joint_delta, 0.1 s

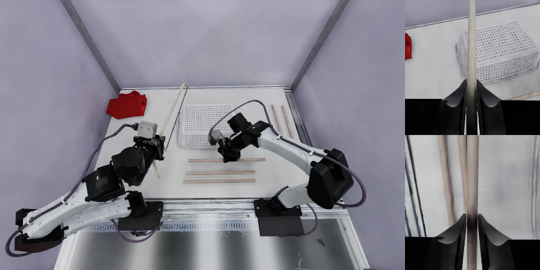R joints 35 84 59 -47 -31 -42, 199 -78 117, -8 59 -80, 99 -8 -15, 14. L joints -63 36 49 -27 -46 -10, 202 167 315, 94 -28 -18, -28 -96 0, 10. Camera -114 14 860, 51 1 -86, -1 -100 -2

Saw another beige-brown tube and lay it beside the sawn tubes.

R504463441626470482486 L500500500500500500490
